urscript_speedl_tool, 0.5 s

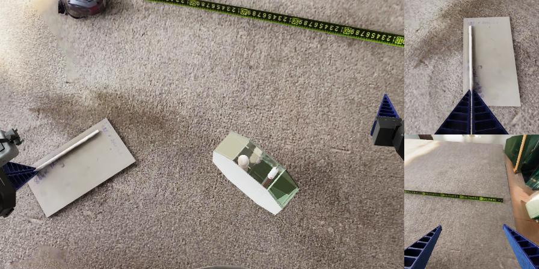R 306 653 229, 7 58 81, 100 -1 -8, 103. L -290 843 171, 51 79 35, 57 0 -82, 5. Camera 860, 0 96 27, 100 0 0

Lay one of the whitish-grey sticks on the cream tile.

speedl(in_tool([0.000, 0.000, 0.000, 0.00, 0.00, 0.00]), a=5) # right
rq_move(0) # right
speedl(in_tool([0.004, -0.003, 0.001, -0.01, -0.06, 0.01]), a=5) # left
rq_move(207) # left
